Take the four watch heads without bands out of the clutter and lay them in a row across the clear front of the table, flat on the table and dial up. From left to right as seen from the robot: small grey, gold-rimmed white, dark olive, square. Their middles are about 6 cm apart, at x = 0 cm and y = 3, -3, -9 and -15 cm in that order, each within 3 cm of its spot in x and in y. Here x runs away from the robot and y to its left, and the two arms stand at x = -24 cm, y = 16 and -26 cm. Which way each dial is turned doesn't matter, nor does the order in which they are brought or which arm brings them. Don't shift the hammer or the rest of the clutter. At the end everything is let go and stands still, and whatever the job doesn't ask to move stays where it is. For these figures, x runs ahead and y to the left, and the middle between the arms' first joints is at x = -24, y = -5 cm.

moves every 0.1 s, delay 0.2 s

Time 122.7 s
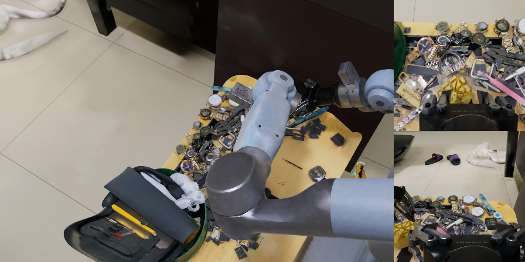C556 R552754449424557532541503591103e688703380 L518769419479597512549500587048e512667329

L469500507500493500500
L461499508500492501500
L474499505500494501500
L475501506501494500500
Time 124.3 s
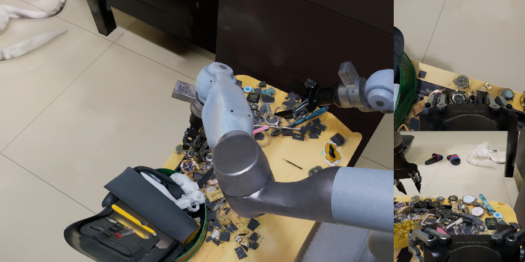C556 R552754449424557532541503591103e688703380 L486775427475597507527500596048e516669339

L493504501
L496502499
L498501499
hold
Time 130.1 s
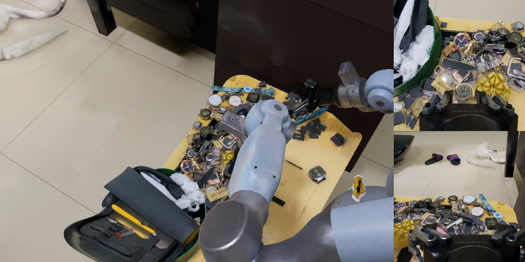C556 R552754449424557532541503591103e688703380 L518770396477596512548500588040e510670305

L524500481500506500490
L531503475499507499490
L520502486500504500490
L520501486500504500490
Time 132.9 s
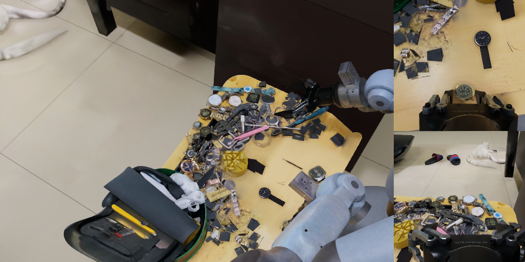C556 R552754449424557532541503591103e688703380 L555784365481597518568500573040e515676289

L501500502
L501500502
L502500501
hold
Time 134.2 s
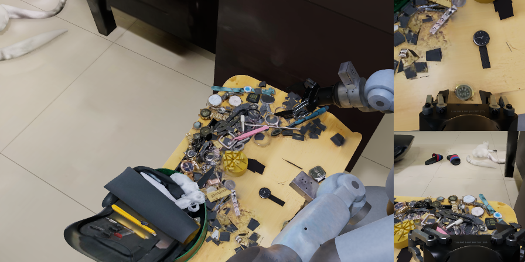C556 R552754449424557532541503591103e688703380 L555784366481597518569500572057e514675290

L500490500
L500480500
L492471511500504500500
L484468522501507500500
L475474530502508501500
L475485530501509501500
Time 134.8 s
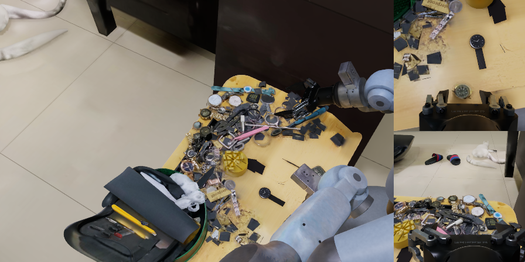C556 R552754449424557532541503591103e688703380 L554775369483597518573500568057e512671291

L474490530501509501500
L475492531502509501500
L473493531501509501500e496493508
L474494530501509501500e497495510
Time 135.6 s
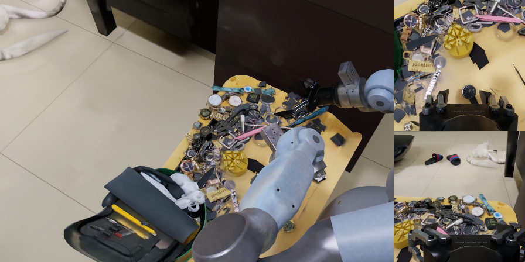C556 R552754449424557532541503591103e688703380 L537769393489596524589499545057e506662300

L473498531501509501500
L473499530500508501500e493479528
L473499530500509501500e493475531
L470499528500510502500
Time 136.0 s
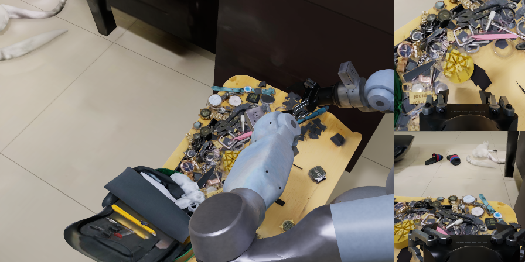C556 R552754449424557532541503591103e688703380 L528769405493596527595498532057e505658308

L470500527500509502500
L473501528500508501500e499481530
L473501529500508501500e500478533
L469500528500509502500
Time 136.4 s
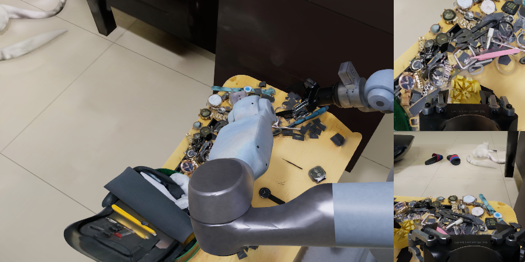C556 R552754449424557532541503591103e688703380 L520769417497596528598498518057e504651320

L470503526500509502500
L472506526500508502500
L477506522500506501500e508487532
L479506517500504501500e508488529
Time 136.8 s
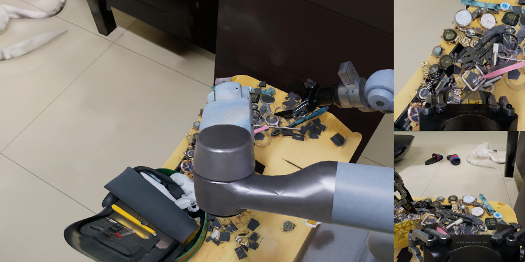C556 R552754449424557532541503591103e688703380 L510770429500596529600499503057e505646332

L479505513500504502500
L484505511
L489505509500502500500
L494504506
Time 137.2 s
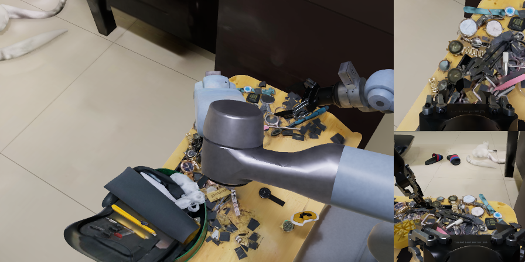C556 R552754449424557532541503591103e688703380 L504773435501596529600500498057e508644342

L493503504e505497510
L495503504e505497511
L493503505
L493502505
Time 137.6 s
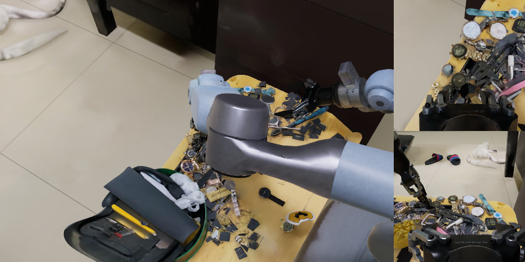C556 R552754449424557532541503591103e688703380 L503774437502596529600499496057e510645345

L494503505
L496503504
L497502502
hold
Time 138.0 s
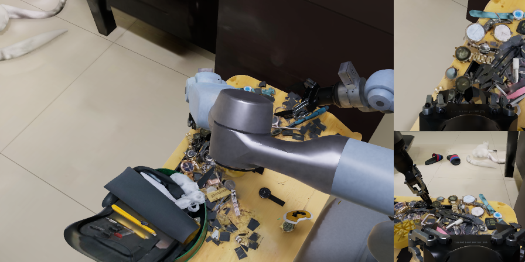C556 R552754449424557532541503591103e688703380 L501775439501596529600500496057e512645348

hold
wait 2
L501507503
L502515506
L502518506
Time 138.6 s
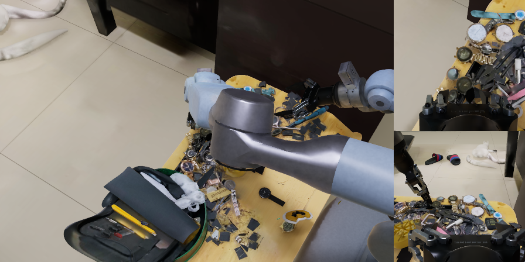C556 R552754449424557532541503591103e688703380 L500776440501596529600500496057e513647349

L499516504
L497512503
L498509502
L499505501
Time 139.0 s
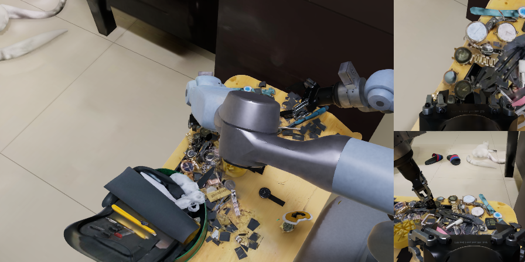C556 R552754449424557532541503591103e688703380 L501783442502596529600500496057e516652352

L499503500
L500501500500500501460
L500501500500500501460
L499501499500500500460
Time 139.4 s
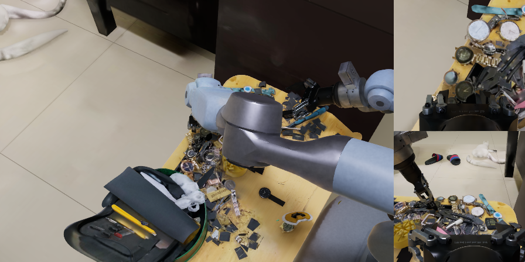C556 R552754449424557532541503591103e688703380 L501784443501596530600500496047e517654353

L499501498500500500460
L499501498499500500460
L500501498499500500460
L500499499
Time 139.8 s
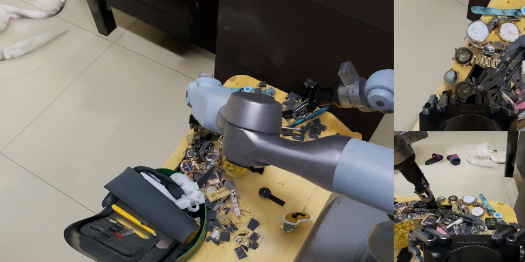C556 R552754449424557532541503591103e688703380 L501784443501596530600500496046e517653353

L500497500
L500491501
L500486502
L499477502e489487489
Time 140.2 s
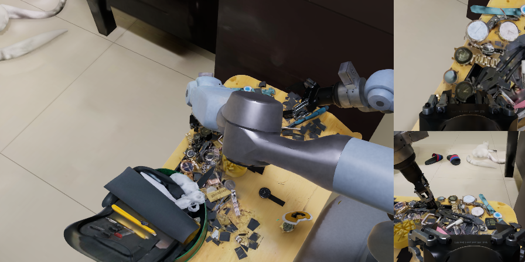C556 R552754449424557532541503591103e688703380 L501783443501596529600500495046e517652353

L499470500e486482486
L500478502
L501491502
hold
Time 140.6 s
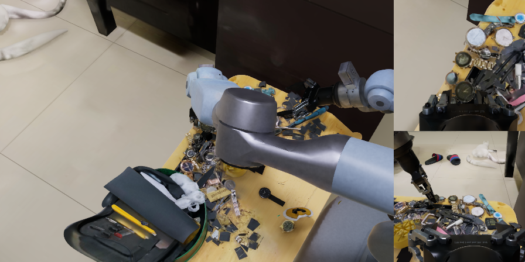C556 R552754449424557532541503591103e688703380 L501774443501596529600500496046e514648350

hold
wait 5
L510495493
L520491486
L530492481
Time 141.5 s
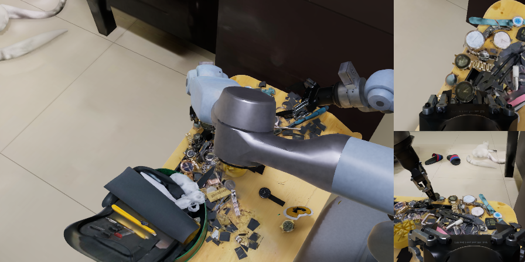C556 R552754449424557532541503591103e688703380 L502773442500596529600501497046e512646348

L534494480
L534495480
L534496481500500499490
L534498480e495490491
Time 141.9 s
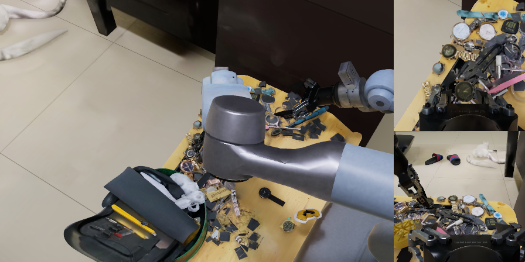C556 R552754449424557532541503591103e688703380 L514770433500596529600501497046e508642340

L535500479e496489493
L521500485
L521501484
L525501482
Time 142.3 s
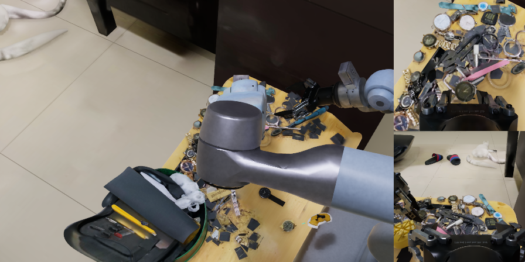C556 R552754449424557532541503591103e688703380 L524770427501596529600500497046e506640337

L534503478
L525503485e499495500
L524502484e500495501
L525501482500500501490
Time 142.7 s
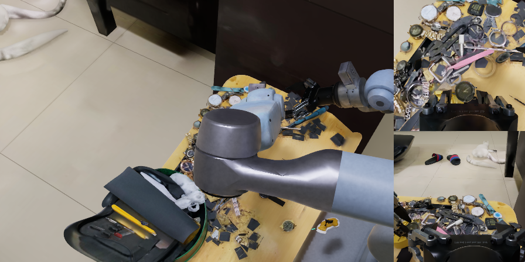C556 R552754449424557532541503591103e688703380 L534770419501596529600500498046e505640334

L534503477
L524503483
L523502484
L525502481
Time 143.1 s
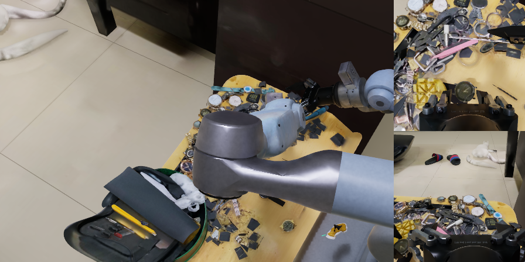C556 R552754449424557532541503591103e688703380 L543770413500596529600500498046e504641333

L534504476
L524503483
L523503484
L525503481500499500490
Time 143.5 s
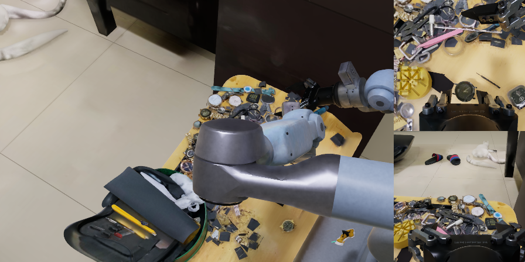C556 R552754449424557532541503591103e688703380 L553771406500596529600501498046e504643331

L534505475e502521490
L524504483e501518490
L523507486
L522509486
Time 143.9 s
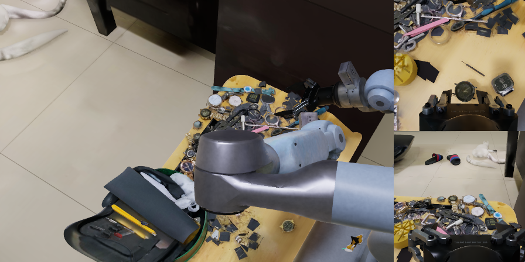C556 R552754449424557532541503591103e688703380 L562772399500596529600501499046e505649330

L526512482
L520513487e505523493
L514514492e505523491
L509514494
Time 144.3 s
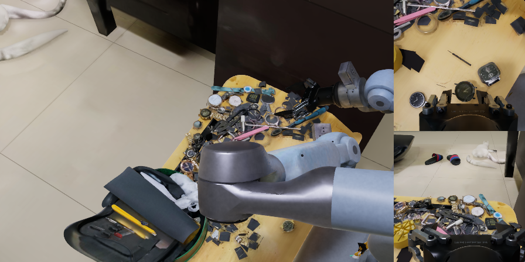C556 R552754449424557532541503591103e688703380 L569776394500596529600501498046e506655328

L506511496
L504508497
L504507498
L503508499e503511494
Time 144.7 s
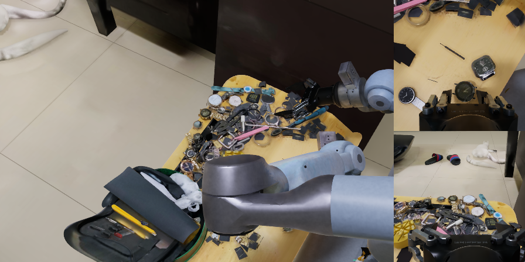C556 R552754449424557532541503591103e688703380 L572780392500596529600500499046e508661326

L503508499e503512493
L503508498
L502507499
L501505500
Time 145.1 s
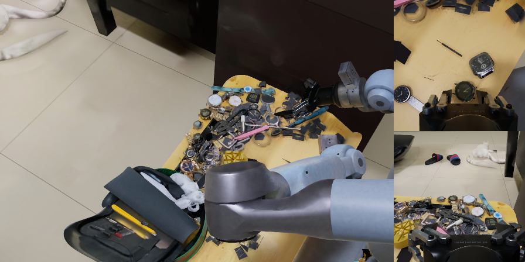C556 R552754449424557532541503591103e688703380 L573783392500596529600500498046e509664325

L501503500
L502501500
L503501500
L503501500
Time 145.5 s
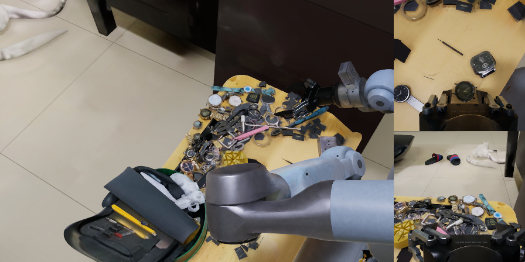C556 R552754449424557532541503591103e688703380 L573784391500596529600501499046e509665325

L502501500
L502501500
L502501500
L502501500
L502501500
L502501500
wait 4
L500500500500499500514
L500500500500499500511
L500499500500500500509
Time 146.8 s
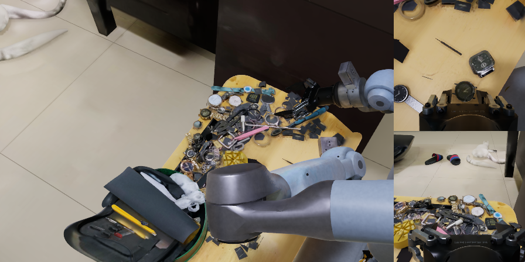C556 R552754449424557532541503591103e688703380 L573784391500596529600501499047e510665325

hold
hold
hold
hold
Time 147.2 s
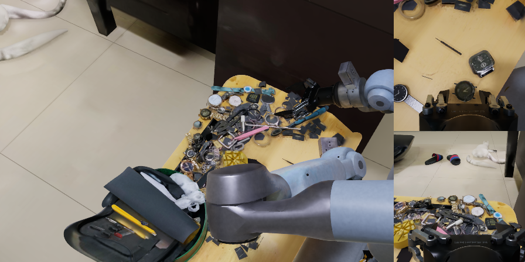C556 R552754449424557532541503591103e688704381 L573784391500596529600500499056e509664325

R492507505500500500460 L499489499
R484515511500500500460 L499479498
R482517512499506499460e482511516 L491472494
R484516510498512498477e479511507 L486469490
R486512504499510497489 L485474491
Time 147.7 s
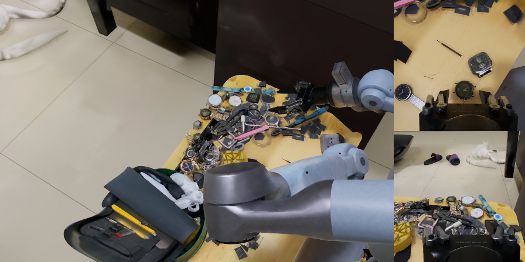C556 R548758453426557535545504589062e683706382 L572777390500596529600500498056e507661323

R487511504498510498500 L482479489e490480476
R487511507498511498500e477509500 L476482484
R487513507498511498500e477509506 L471483482
R491508503500506499500 L483490488
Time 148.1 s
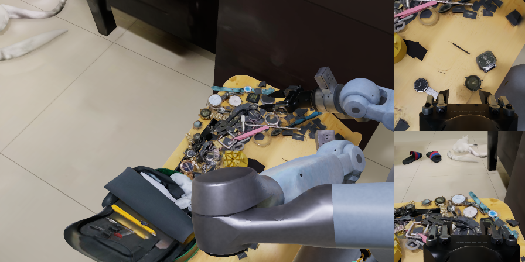C556 R543763456435561546560504580051e674710382 L564768385500596529600500499056e503652314

R491508502499507499500 L483494485
R495506503499505499500e492503512 L490497489e497488487
R496502500e503501523 L492499494e499493495
R496506506500504498500 L489497489
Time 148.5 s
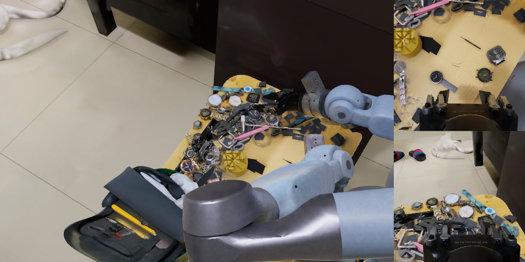C556 R539766457440562551568505573051e667712383 L557765380500596529600501499056e501646305

R493505502499504499500e489503508 L490497489e499490485
R490506502499506499500e484504508 L482497483
R496506505500505498500 L489497489
R489507502499507499500 L482498482
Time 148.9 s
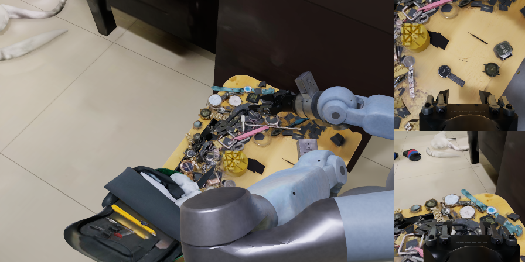C556 R538768460446564555573503569051e664714387 L554763376501595530600500498056e501641299

R489512508499512498500e471505506 L479497478
R486512507498512498500e470505512 L475498474e502475476
R487511508499510497500 L479498479e502478482
R487511506499509498500 L482498482
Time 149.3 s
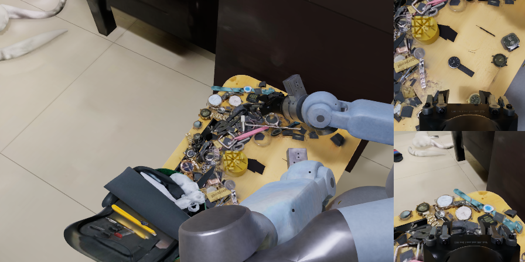C556 R533772463457566562583502556051e653715389 L545762368500596530600500498056e501635289

R489510505498508498500e475501512 L485499484
R493509505499507498500e481500517 L488500487
R494504504501504499500 L493500492
R496505502500503499500 L493500494
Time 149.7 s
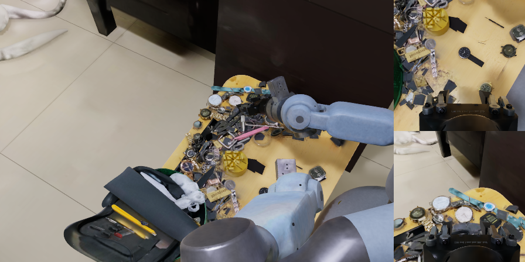C556 R530775465465568565589501546051e644716392 L540762363500596530600500498056e502630284

R496505502499504499500e490499516 L493500494
R495504503499505499500e489499521 L492500493e500490500
R495503505501503499500 L493500493e500489502
R494504502500503499500 L494500493
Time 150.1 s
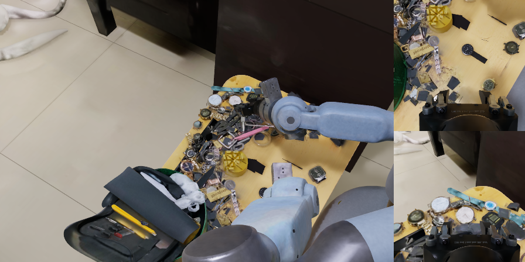C556 R529777466470569566591500541051e639716397 L538761361500596530600500499056e503628282

R496505502499504499500e488498514 L494500494
R496503502499503500500e493497521 L495500496
R499500504 L496500498
L498501498
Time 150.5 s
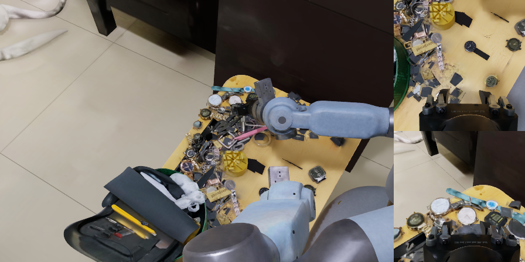C556 R527778467474570567593501536051e636715401 L536761359500596529600500498056e503626281

L498501498
L498501499e499497503
Le499497503
hold
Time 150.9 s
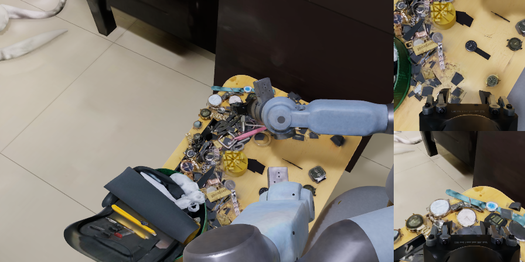C556 R527778467474570567593500536051e636715403 L536761359500596529600500499056e503625281

hold
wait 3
R499506505500502499500
R498512510500503499500
R497513511e492496519
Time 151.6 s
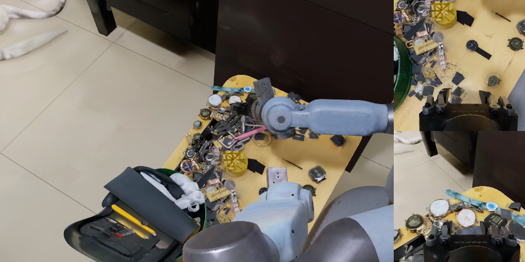C556 R527779468475570567593500536051e635714405 L536761358500596529600500499056e503625282

R497512510e495495525
R497507511
R497506506
R498505504
